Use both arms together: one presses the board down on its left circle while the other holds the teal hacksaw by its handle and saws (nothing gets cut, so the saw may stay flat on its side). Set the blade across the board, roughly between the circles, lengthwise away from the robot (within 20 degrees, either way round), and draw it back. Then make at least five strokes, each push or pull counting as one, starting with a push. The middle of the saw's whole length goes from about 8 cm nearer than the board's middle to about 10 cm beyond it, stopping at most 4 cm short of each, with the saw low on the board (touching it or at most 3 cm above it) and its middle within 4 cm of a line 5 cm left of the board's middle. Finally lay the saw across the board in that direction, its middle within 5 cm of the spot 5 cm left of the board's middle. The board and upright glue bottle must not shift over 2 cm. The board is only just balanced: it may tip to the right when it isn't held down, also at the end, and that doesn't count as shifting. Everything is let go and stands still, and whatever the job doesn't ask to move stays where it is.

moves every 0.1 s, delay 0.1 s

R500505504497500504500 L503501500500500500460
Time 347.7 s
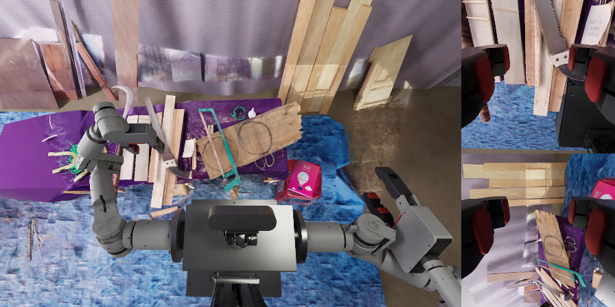C573 R634711289500559581501581441106e672700195 L399779339500600503600500500106e363716307

R499509509495499508500 L504502499500500500460
R496521517489499515500 L510503498500499500460e494489499
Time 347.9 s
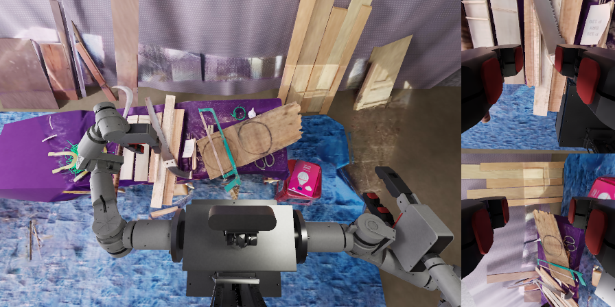C573 R635713290496562578497578437106e674700197 L400779339500600503600500499064e363716307

R492531523484499521500e526505544 L515504497500499500460e493485499
R483540525480499525500e526509551 L519505497501499500476
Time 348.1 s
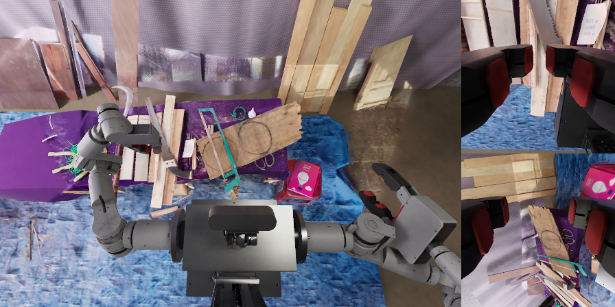C573 R633720295486570570486568429106e678701205 L404780339501600503600499500027e363714307

R475546526476498527500 L523506497501499501474
R467548522475499526500 L525507497
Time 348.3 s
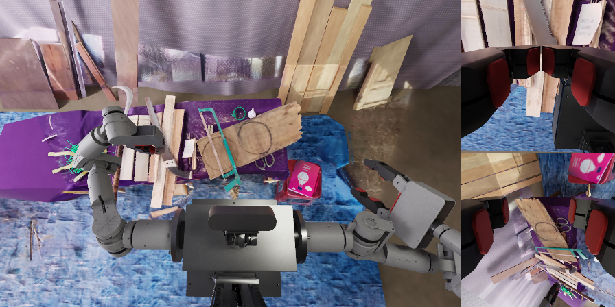C573 R628730300470577556475551418106e683704216 L409781337500600504600500500002e365714309

R461548519475500525500 L526507497e509494507
R454545515474500523500 L527507497501500500500e508493506
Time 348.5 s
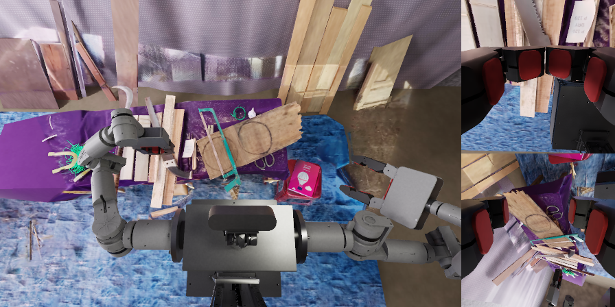C573 R620740304456580542467529410106e685706224 L415783337500600504600500500001e367713311

R450544512474501522500e502501520 L526507497
R447540509474502522500e501519537 L526508497
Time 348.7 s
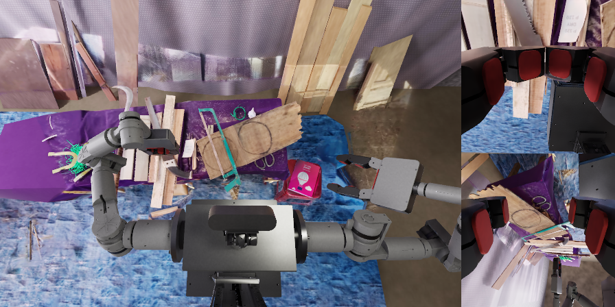C573 R611750307444578526463505407106e686709231 L420784336500600505600500500001e370713312

R444537507473502521500 L526509498501499500500
R441533507474503520500 L526509498
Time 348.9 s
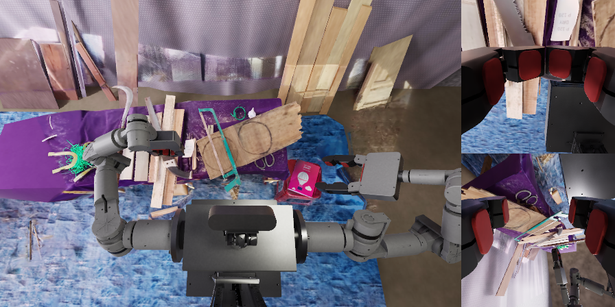C573 R599758308432572512463479409106e686714239 L426786336500600506600500500001e374714314

R441530506474504518500 L525509497
R441530506473504517500 L526510497501500500500
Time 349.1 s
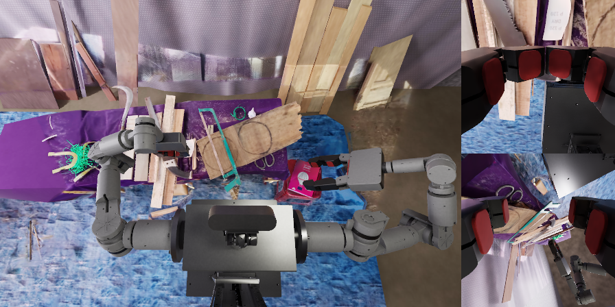C573 R589763309425566503464463415106e684719246 L431787335500600506600500500001e377715315

R439529507473504516500 L526510498e526516505
R439529507473504514500 L525511499e528518504
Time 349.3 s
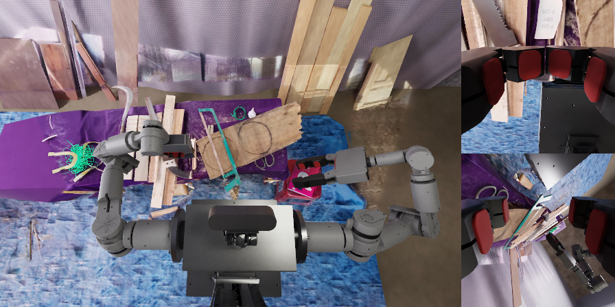C573 R577770310417556494467442426106e681727255 L437789335501600507600499500001e382716317

R439529507473504512500 L524512498501499500500
R440529506474504510500 L523512499
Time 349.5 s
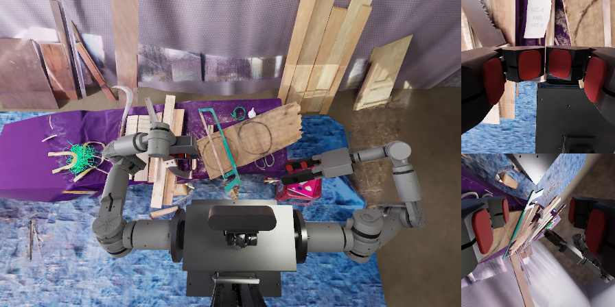C573 R565776312412546486471425441106e676735262 L443792334501600507600499500001e388720318

R441529506475504508500 L522513499
R445527504477503506500 L521512499501499500500e524518499
